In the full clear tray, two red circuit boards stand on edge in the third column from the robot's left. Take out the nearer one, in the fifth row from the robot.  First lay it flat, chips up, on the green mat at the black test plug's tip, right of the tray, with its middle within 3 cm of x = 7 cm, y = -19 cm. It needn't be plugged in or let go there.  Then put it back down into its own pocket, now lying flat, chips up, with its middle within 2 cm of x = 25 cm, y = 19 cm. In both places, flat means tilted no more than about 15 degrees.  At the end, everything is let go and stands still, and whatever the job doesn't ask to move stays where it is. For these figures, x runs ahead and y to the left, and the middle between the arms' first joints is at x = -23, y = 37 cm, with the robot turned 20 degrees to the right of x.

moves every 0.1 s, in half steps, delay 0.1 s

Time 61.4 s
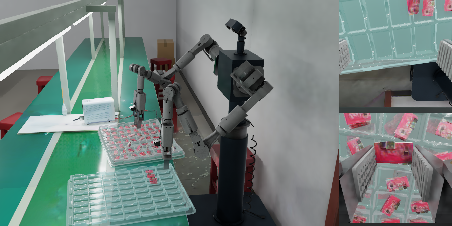C520 R451695716490599496458499591035e492644776 L494686584495600502490498599082e533666582

R511504360500514498500
R510522388500510500500
R510538419500506500500
R508544463
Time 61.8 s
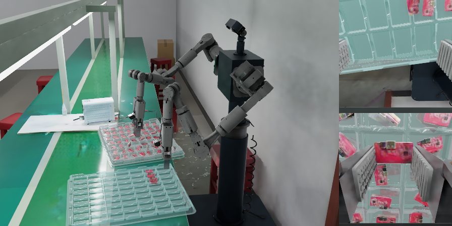C520 R452699690490599497467499594035e496635754 L494686584495600502490498599082e533666582

R507536489e498498502
R500520500e491498511
R497506506
hold
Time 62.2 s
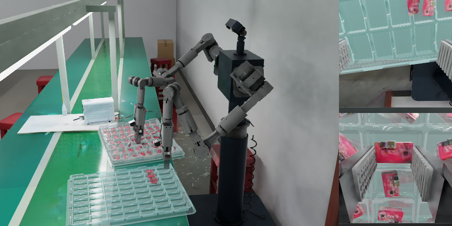C520 R454705687491600498467499595035e497634752 L494686584495600502490498599082e533666582

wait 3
R498504500
R496508498498502500500
R498508498
R500510500
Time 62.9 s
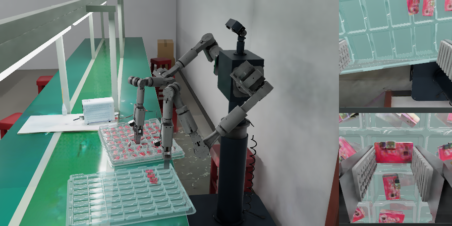C520 R453706687490599497468500595035e497634752 L494686584495600502490498599082e533666582

R500514500e491492509
R500516500e489490509
R498508504
hold
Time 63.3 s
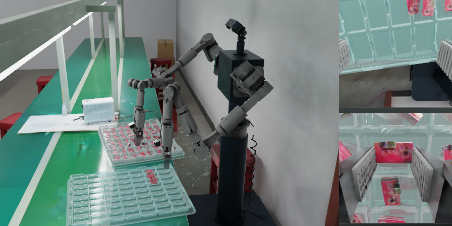C520 R453709687491600497468500595035e496634753 L494686584495600502490498599082e533666582

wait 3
R500508500
R500514500
R500512502
R500508502
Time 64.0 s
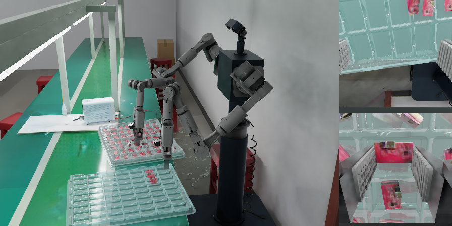C520 R452710687490599496469500595035e496634753 L494686584495600502490498599082e533666582

R500504500500500500514
R500500500500500500506e489488507
R500486500e485480508
R498474502
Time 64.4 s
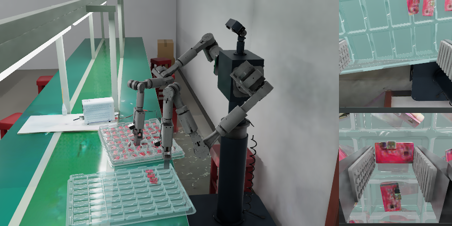C520 R452710687490599496469500595038e495633754 L494686584495600502490498599082e533666582

R500462502
R500452502
R507440511500500502522
R516432520500498502522
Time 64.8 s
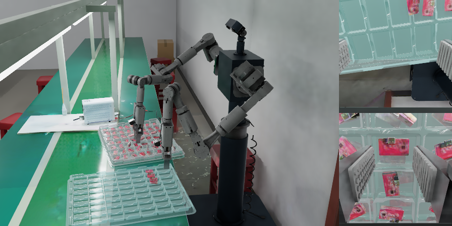C520 R453702687490599497469500595041e493630755 L494686584495600502490498599082e533666582

R514450520500498502536
R510470517500500500524e484490522
R505488511500500500516e488490515
R497496506500500502505
